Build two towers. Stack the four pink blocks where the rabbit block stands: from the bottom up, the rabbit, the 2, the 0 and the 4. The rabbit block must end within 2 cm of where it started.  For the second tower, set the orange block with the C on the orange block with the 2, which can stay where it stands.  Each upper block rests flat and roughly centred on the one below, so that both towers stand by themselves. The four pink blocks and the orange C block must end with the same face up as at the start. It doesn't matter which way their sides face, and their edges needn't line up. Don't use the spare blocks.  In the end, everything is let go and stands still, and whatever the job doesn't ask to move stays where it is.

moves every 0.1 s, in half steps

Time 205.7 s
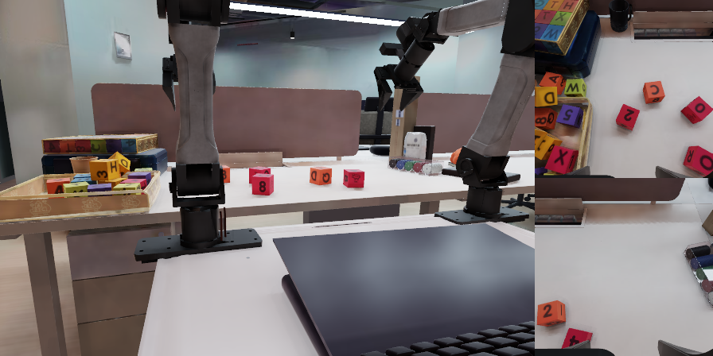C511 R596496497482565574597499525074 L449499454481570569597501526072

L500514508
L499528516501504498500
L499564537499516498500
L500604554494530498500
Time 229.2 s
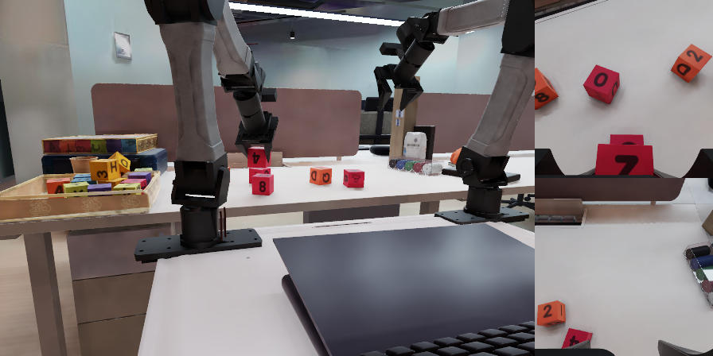C511 R596496497482565574597499525074 L494534463518569570597500475047

L518502529511504497490
L520510531511504497490
L516516530509504498490
L507522517502502499490
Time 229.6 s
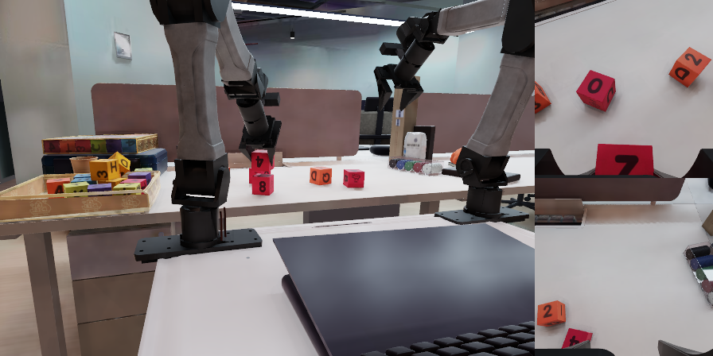C511 R596496497482565574597499525074 L496536466520567571596500473047

L502526507496502501490
L502524501493502502490
L500522500493502502490
L500520500493502502490
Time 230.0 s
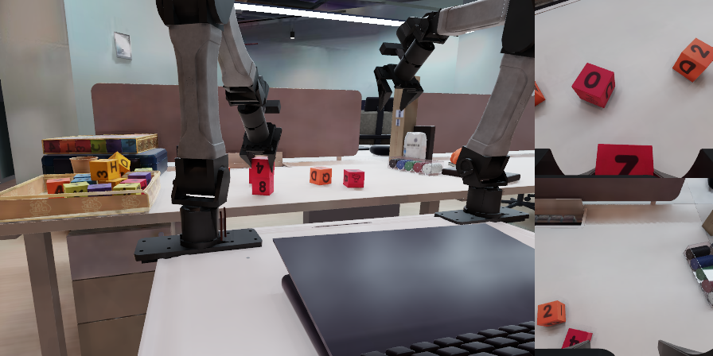C511 R596496497482565574597499525074 L496541466519569569596500473047

L501522498493502502490
L501514498496502501528
L499508498496502501528
L499464498500500500524
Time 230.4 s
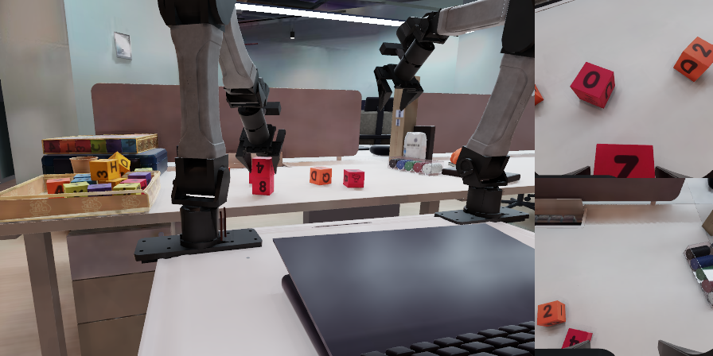C511 R596496497482565574597499525074 L497542467519570569596500473073

L499412502509500498500
L496366499509502498500
L497322503511502497500
L496326507502510501500
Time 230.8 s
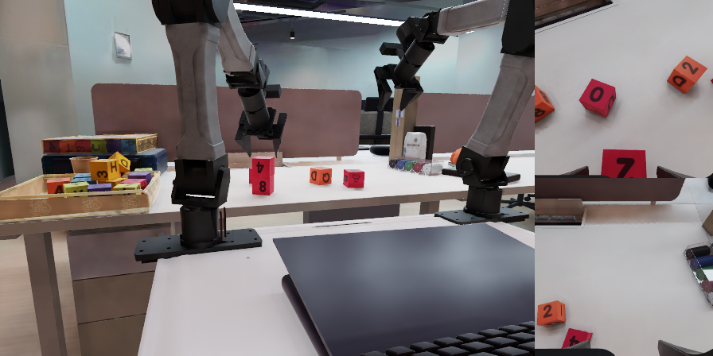C511 R596496497482565574597499525074 L497531468519568570596500473075

L494362498486518504500
L489408495474524509500
L485444495468528509500
L482494511465530510500
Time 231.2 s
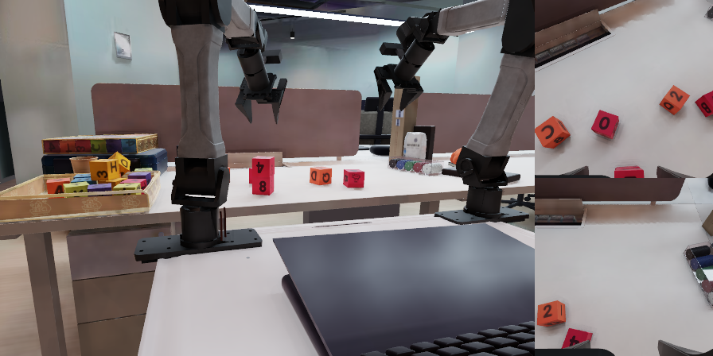C511 R596496497482565574597499525074 L496507476523569569594502467075

L484518526468534509500
L487552544472540510500
L488572555474544509500
L493568558485542508500
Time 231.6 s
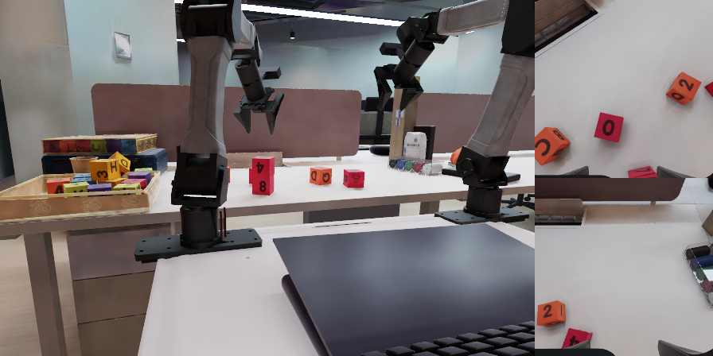C511 R596496497482565574597499525074 L494518486527579555589501454075

L495554565496538505500
L497552537497532503500
L497556516495528503500
L498542506496522501500
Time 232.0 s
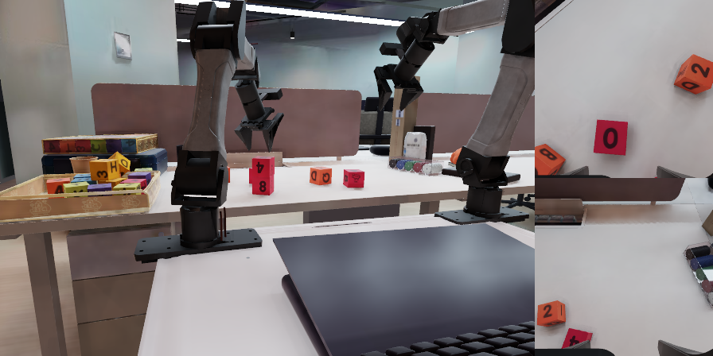C511 R596496497482565574597499525074 L493530491531583546583501444075

L498530506499516498500
L497516503501512496500
L495506503501510496500
L497500503503508497500
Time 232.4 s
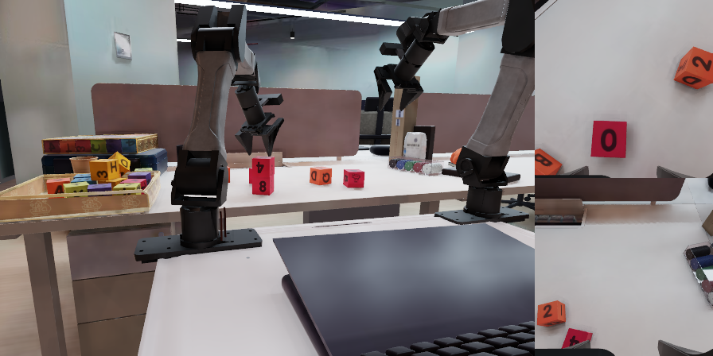C511 R596496497482565574597499525074 L493533491532584545581501441075

L497498503503508497500
L497498503501506496500
L498498501501506496500
hold
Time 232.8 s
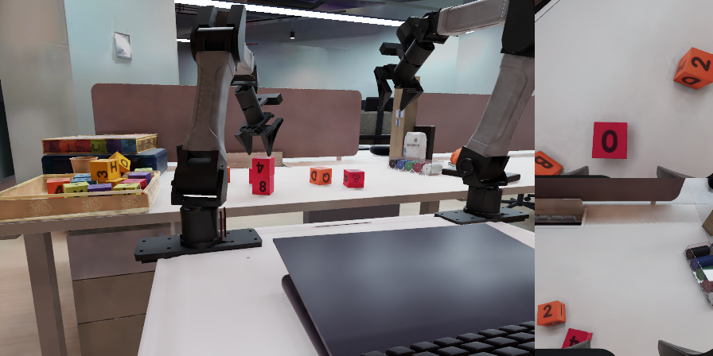C511 R596496497482565574597499525074 L493533491533583545580500440075

hold
hold
hold
hold
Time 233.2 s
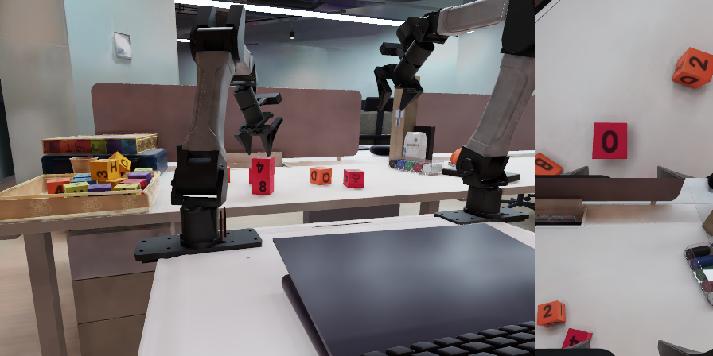C511 R596496497482565574597499525074 L493533491535583545579500439075

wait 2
R493500489504500501500
R486498479510502503500
R458534466509508505500 L497500518502498501500
R436568457506516506500 L493496536506498502500
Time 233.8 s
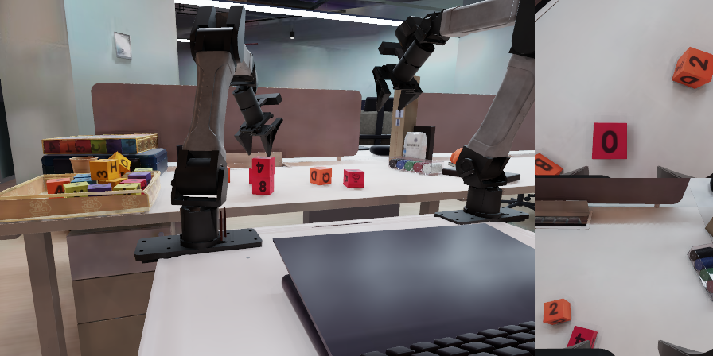C511 R592498492480563575596499527074 L493533492535583544579500439075

R422610462499524502500 L495518557508498500500
R425630473494534498500 L497534570510498501500
R441612486500538500500 L498560556508498500500
R453596496506540502500 L499574539506498500500
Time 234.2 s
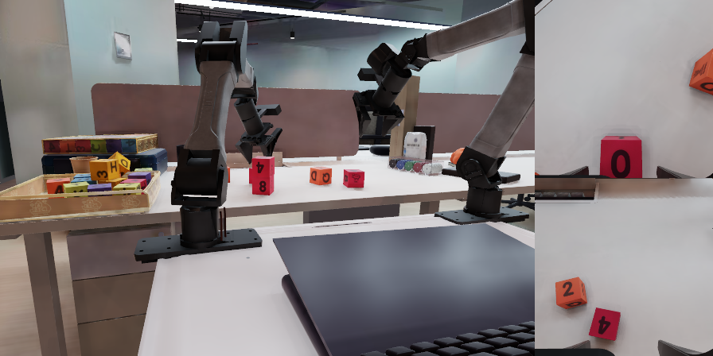C511 R579515484484567573597498523074 L493541498534583544579500439075

R472576504509536505500 L497566522504498501500
R483564507509530505500 L497560511
R492548512509524505500 L498544506502500501500
R498538512507518504500 L499532502
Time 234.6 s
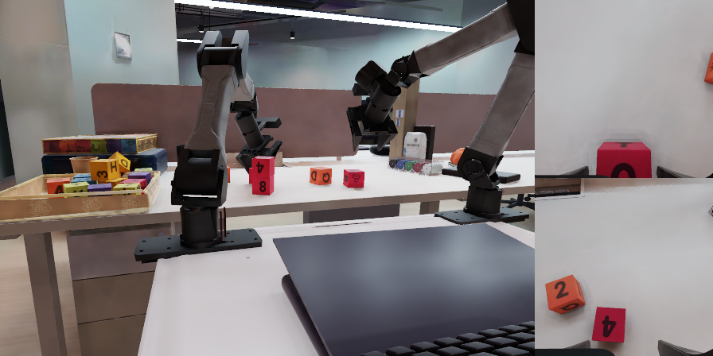C511 R575526483493565576599498510074 L493551499534583544579499439075

R499526510505512504500 L501516504
R500520506502508501500 L501508504
R501516504500506500500 L501504504
R501518502 L499504502
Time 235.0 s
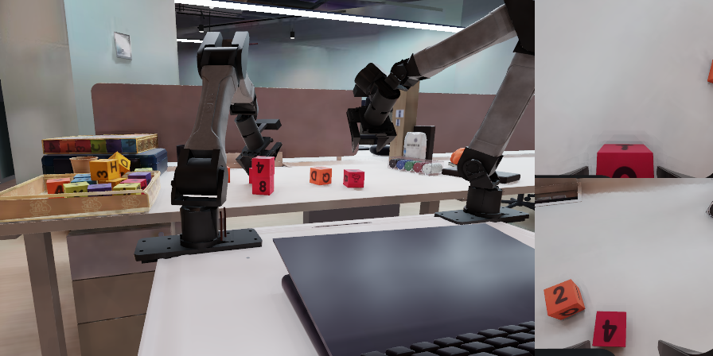C511 R575527484494564577600500508074 L493552500535582545579500439075

R502518501 L500506500
R502518501 L501506498
R502516501 L501504498
R502512499
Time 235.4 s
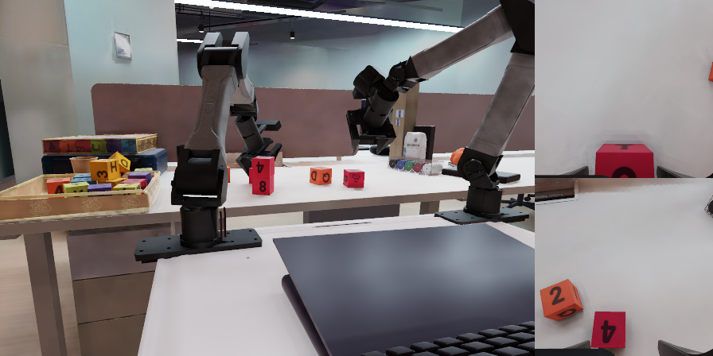C511 R575529484496564577600499506074 L493553499535583545579500439075

R501506498
hold
hold
hold
hold
